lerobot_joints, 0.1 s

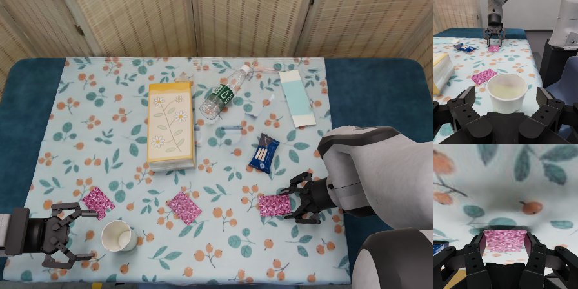R joints 17 20 -24 -145 69 129 -25, 390 -196 21, -3 63 -77, -100 -4 0, 53. L joints 2 20 40 -145 -54 88 127, 300 288 122, 5 -94 -34, -100 -5 -1, 85. Camera 201 -12 870, 40 1 -92, -1 -100 -1
{"right_j1.pos": 17.4, "right_j2.pos": 19.9, "right_j3.pos": -23.7, "right_j4.pos": -145.0, "right_j5.pos": 69.4, "right_j6.pos": 128.9, "right_j7.pos": -25.0, "right_grip.pos": 62, "left_j1.pos": 2.0, "left_j2.pos": 19.7, "left_j3.pos": 39.9, "left_j4.pos": -144.9, "left_j5.pos": -53.6, "left_j6.pos": 88.4, "left_j7.pos": 126.9, "left_grip.pos": 100}

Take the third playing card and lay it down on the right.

{"right_j1.pos": 17.7, "right_j2.pos": 19.7, "right_j3.pos": -23.6, "right_j4.pos": -145.4, "right_j5.pos": 69.6, "right_j6.pos": 129.6, "right_j7.pos": -24.8, "right_grip.pos": 42, "left_j1.pos": 1.8, "left_j2.pos": 19.3, "left_j3.pos": 40.2, "left_j4.pos": -145.2, "left_j5.pos": -53.1, "left_j6.pos": 88.5, "left_j7.pos": 126.6, "left_grip.pos": 100}
